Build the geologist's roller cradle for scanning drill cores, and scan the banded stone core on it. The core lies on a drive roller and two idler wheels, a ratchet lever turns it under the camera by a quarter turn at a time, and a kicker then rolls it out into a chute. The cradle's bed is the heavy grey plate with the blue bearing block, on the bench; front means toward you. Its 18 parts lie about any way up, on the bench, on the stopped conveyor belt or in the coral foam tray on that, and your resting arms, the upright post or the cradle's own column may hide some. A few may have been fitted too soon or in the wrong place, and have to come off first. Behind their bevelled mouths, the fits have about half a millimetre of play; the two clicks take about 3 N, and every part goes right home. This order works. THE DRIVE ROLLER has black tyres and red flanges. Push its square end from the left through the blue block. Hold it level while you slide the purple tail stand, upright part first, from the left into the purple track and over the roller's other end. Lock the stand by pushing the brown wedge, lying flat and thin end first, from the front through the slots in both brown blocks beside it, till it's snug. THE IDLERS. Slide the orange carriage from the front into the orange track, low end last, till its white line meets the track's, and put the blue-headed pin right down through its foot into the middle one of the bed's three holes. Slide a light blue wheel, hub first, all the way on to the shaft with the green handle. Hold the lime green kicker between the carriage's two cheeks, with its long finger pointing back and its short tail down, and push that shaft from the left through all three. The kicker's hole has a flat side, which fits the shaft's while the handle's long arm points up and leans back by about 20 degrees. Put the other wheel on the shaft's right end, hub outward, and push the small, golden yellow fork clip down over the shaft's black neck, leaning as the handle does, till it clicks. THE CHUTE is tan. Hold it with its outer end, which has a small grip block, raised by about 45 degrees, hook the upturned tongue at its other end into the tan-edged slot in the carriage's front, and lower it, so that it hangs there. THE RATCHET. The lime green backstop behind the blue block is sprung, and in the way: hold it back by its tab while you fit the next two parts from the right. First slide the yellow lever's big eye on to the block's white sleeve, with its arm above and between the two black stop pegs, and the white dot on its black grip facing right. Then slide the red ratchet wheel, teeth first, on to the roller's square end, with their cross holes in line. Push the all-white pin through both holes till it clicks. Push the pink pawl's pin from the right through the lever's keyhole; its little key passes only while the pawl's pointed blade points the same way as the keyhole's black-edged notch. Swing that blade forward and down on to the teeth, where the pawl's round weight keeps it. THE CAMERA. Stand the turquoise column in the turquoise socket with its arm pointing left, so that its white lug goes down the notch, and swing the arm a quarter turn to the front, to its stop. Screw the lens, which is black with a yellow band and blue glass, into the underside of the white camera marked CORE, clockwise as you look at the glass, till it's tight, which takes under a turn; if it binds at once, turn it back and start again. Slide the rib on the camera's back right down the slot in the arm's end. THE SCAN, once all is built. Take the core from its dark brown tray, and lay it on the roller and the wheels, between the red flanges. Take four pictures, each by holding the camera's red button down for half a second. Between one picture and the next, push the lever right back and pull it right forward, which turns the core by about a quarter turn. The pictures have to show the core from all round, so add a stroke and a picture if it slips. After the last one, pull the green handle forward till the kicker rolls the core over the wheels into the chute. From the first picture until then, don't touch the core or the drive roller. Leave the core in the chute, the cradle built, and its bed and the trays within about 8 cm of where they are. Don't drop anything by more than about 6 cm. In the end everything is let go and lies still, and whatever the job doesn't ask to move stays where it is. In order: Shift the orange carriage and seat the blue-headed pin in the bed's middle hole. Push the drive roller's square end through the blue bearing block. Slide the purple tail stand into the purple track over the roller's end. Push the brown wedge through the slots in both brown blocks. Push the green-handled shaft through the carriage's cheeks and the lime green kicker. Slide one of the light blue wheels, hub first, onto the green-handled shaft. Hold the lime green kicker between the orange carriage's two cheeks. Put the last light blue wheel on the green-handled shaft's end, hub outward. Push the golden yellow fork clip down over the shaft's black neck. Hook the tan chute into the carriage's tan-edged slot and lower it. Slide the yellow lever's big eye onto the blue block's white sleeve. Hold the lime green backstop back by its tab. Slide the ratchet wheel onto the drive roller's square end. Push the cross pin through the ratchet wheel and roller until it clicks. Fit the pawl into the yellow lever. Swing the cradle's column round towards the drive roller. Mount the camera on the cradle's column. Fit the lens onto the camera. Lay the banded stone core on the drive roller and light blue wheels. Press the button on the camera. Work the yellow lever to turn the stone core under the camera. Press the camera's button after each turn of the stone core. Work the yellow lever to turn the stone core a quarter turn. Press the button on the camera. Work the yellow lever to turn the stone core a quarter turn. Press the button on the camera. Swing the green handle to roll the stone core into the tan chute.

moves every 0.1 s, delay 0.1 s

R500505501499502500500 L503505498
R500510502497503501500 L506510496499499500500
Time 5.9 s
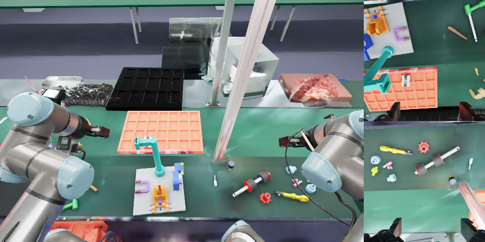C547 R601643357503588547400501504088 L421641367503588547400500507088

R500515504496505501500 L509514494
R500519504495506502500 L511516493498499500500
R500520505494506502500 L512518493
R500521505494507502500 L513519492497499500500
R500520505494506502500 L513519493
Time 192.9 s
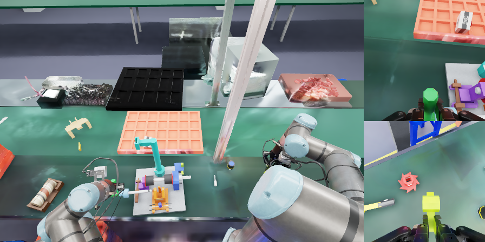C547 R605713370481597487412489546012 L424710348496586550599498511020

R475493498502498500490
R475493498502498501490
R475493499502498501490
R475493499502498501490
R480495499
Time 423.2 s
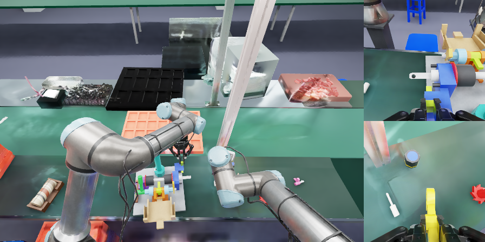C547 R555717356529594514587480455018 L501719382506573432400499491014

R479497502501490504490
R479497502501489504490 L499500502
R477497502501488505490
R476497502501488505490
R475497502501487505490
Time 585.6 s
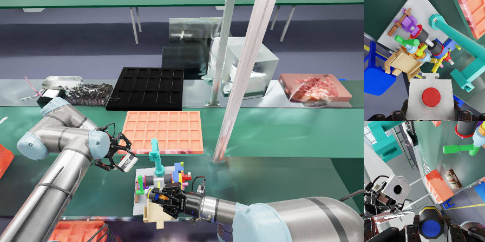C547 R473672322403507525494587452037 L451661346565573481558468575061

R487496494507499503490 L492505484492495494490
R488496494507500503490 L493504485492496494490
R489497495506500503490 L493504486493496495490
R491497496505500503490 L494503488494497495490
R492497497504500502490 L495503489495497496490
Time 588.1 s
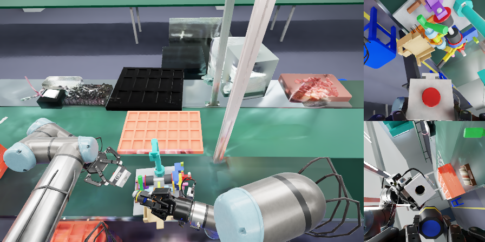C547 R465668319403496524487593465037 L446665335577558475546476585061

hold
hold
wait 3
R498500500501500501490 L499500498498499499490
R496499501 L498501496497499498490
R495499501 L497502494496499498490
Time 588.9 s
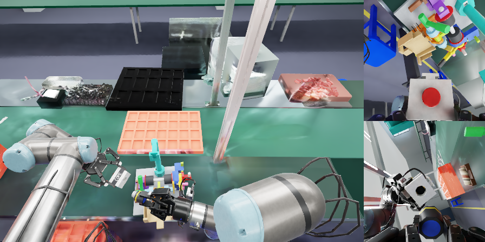C547 R464668318403496524487593466037 L446665335578557475545476586061

R494499501 L496503493496499498490
R494500501 L496503493496499498490
R494500501501500500490 L496503494496499498490
R495500501 L497503494496499498490
R495500501 L497503495496499498490
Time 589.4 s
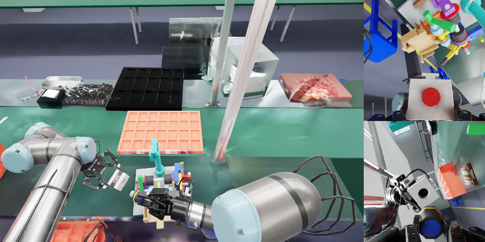C547 R463668319403495524487593467037 L445666332580554474544479587061

R496500501 L497503495497499498490
R496500500 L498502496497499498490
R497500500501500501490 L498502496
R497500500 L498502497
R497500501 L498502497498499499490
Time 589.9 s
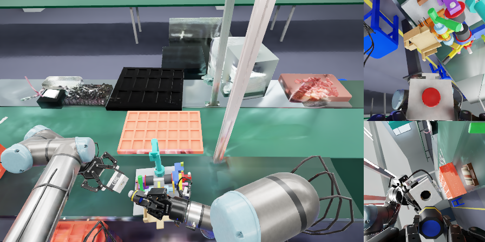C547 R461668319403494524486594468037 L444667331581552473542480588061

R497500501 L498502497
R497500501 L498502497498499499490
R497500501 L498502497
R497500500 L498502497498499499490
R497500500 L498502497498499499490
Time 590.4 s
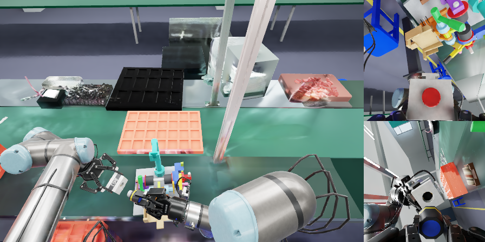C547 R460668319403494524486594468037 L444667330582550473541482589061

R497500500 L498502497498499498490
R497500501 L498501497
R498500501 L498501498
hold
hold
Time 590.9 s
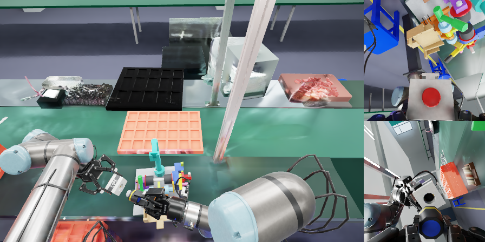C547 R460668319403494524486594468037 L443667329583549473540482590061

hold
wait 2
R497501503
R494502506
R492502507
R491502508
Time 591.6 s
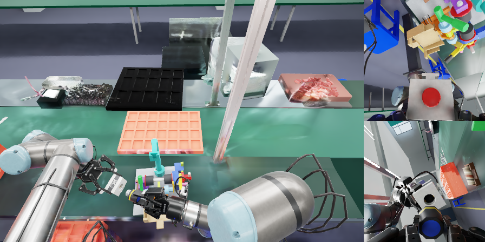C547 R459668320403494524486594468037 L443668329583549473540482590061

R491502508
R491502508
R492502507
R492501507
R493501506
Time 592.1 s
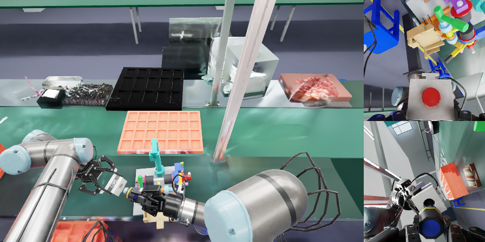C547 R456669322403494524486594468037 L443668329583549473540482590061

R493501506
R494501505501500501490
R495501504
R495500503
R495500503
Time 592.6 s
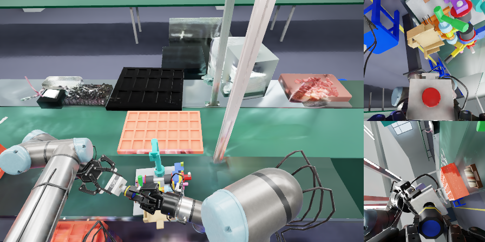C547 R454669324403493524485594469037 L443668329583549473540482590061

R496500502
R496500502
R496500502
R496500502
R497500501
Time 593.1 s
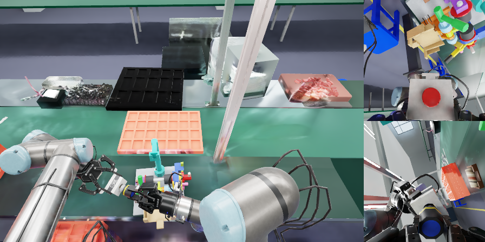C547 R453669324403493524485594469037 L443668329583549473540482590061

R497500501
R497500501
R497500501
R497499501
R497499502
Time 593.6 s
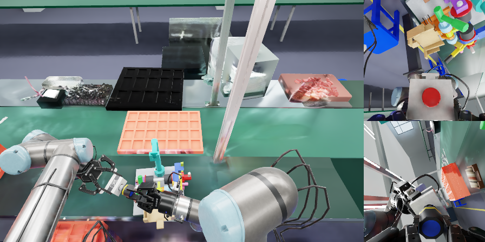C547 R452669324403493524485594469037 L443668329583549473540482590061

R497499501
R497500502
R496500502
R497500502
R498500501
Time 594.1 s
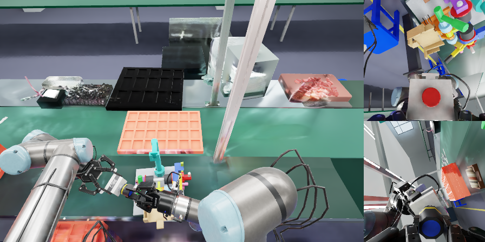C547 R451669325403493524485594469037 L443668329583549473540482590061

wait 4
R499500500
R498500501
R498500501
R497500501
R498500501
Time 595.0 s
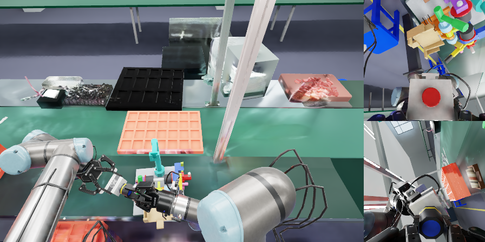C547 R450669325403493524485594469037 L443668329583549473540482590061

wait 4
R499500500494500503490
R499499500489500505490
R499499500484500508490 L501500499
R500499501480500509490
R500499501479500510490
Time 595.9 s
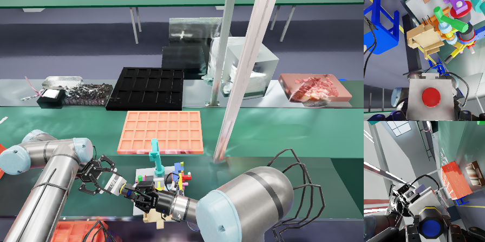C547 R450669325404491525480589458037 L443668329583549473540482590062

R500499501478500511490 L502500499
R500499501478500511490
R500499500477500512490
R500499500477500512490
R500499500477500512490
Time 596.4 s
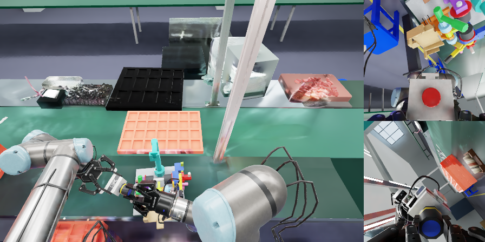C547 R450669325405487528472574438037 L443668329583549473540482590062

R500499501477500511490
R500499501477500511490
R499499501477500511490
R500499500477500511490
R500499500478500511490
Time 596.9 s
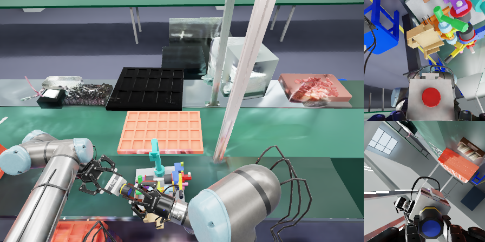C547 R450669325406484531465555424037 L443668329583549473540482590062

R500499500478500511490
R500499500478500512490
R500499500477500512490
R500499500477500512490 L501499499
R500499500477500512490
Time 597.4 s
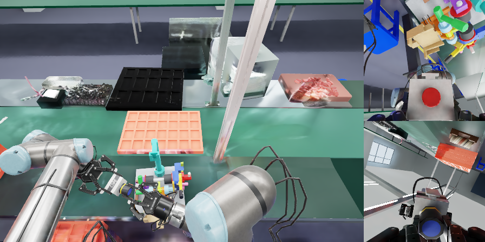C547 R450669326408482535460532414037 L443668329583549473540482590061

R500499500477499511490
R500499500478499511490
R500500500478499511490
R500500500477500511490
R500500500477500511490
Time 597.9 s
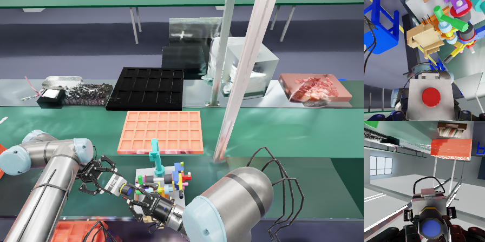C547 R450668326410481539459506409037 L443667329583549473540482590061

R500500500477500511490
R500500500477500511490
R500500500477500511490
R500500500477500511490
R500500500477500511490
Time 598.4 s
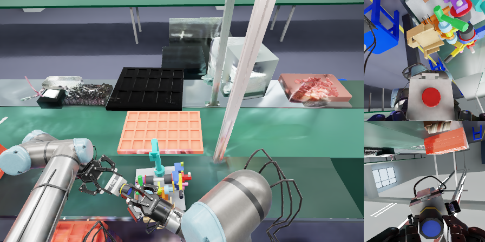C547 R450668326412482545460477411037 L443667329583549473540482590061

R500500500477500512490
R500500500477500512490 L501500499
R500500500477500512490
R501499500477500511490
R501499500477499511490
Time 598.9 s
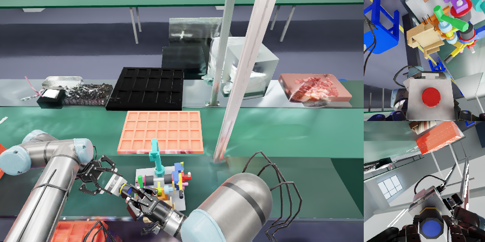C547 R450669326414483548463454419037 L443667329583549473540482590061

R501499500477499511490
R500499500477500511490
R500499500477500511490
R500499500478500511490
R500499500478500511490 L501500499
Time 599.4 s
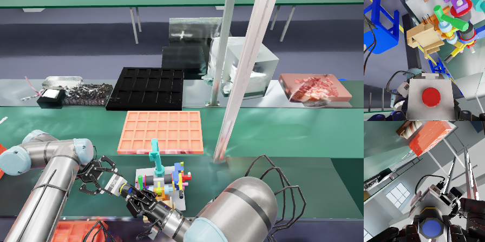C547 R450669326416487552469432433037 L443667329583549473540482590061

R501500500478500512490
R501500500477500512490
R501500500477500512490
R501499500477500511490
R500499500477500511490
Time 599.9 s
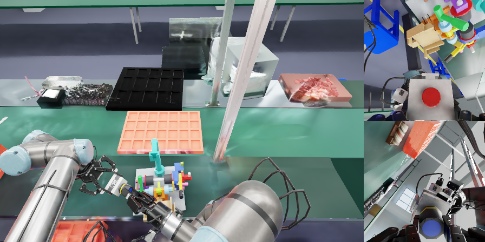C547 R450669326417491555479414453037 L443667329583549473540482590061

R500499500477500511490
R500499500483500509490
R500499500488500506490
R501499500494500504490
R501499500497500502490
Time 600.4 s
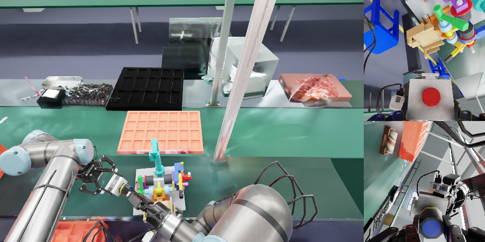C547 R450669326418494556485406468037 L443667329583549473540482590061

hold
hold
hold
R501499500494500503490
R501499500489500506490
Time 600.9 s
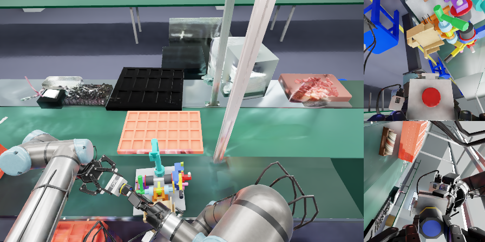C547 R450669326418494556487405470037 L444667329583549473540482590061

R501499500483500508490 L501500500
R500499500480500510490 L501500499
R500499500478500511490
R500499500477500511490
R500499500477500511490
